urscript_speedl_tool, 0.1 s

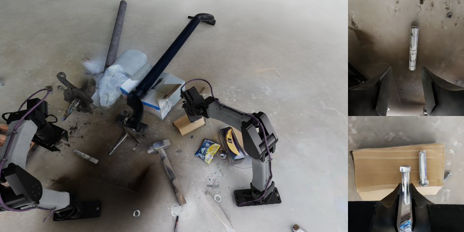R 82 870 532, -21 86 47, 89 -4 46, 11. L -521 789 349, -24 97 9, 39 2 92, 46. Camera 945, -1 85 53, 100 1 0

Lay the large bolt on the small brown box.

speedl(in_tool([0.000, 0.000, 0.000, 0.00, 0.00, 0.00]), a=5) # right
rq_move(255) # right
speedl(in_tool([0.000, 0.000, 0.000, 0.00, 0.00, 0.00]), a=5) # left
rq_move(120) # left
